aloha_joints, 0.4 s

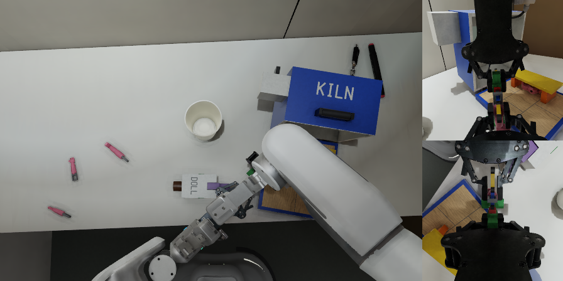R joints 97 11 -123 -55 21 -4 65, 518 -94 116, 0 1 -100, 72 69 1, 14. L joints -44 19 95 -62 -52 -36 11, 490 -65 88, 70 -72 -1, -72 -70 0, 14. Camera 444 10 866, 19 1 -98, 1 -100 -1
[-0.775, 0.328, 1.651, -1.075, -0.900, -0.635, 0.198, 0.20, 1.693, 0.197, -2.150, -0.953, 0.368, -0.071, 1.133, 0.20]

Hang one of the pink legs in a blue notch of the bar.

[-0.777, 0.330, 1.651, -1.079, -0.903, -0.620, 0.198, 0.38, 1.693, 0.197, -2.150, -0.953, 0.368, -0.071, 1.133, 0.00]
